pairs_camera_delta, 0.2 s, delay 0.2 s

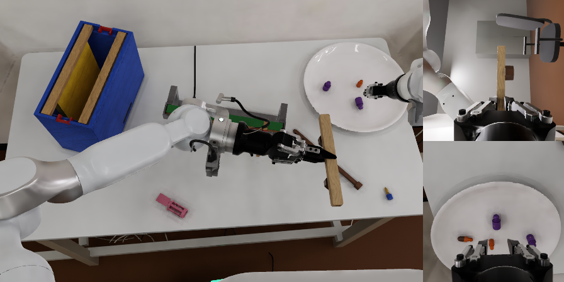R 448 -133 1137, -8 -5 100, -100 1 -8, 37. L 233 33 797, 97 21 -10, 0 41 91, 14. Camera 1081, 0 -40 -91

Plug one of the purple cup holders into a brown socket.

R: position x=-1 y=+1 z=+16 rotation rx=-0.2 ry=+2.0 rz=-2.7 | L: rotation rx=+0.1 ry=+0.0 rz=+0.1 grip=-14
